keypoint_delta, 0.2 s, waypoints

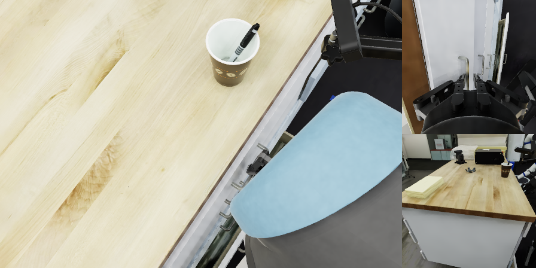R 114 886 275, -48 82 31, 68 57 -45, 22. Camera 963, 0 93 38, 100 0 0

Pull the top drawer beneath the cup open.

R512498492502502500510505495
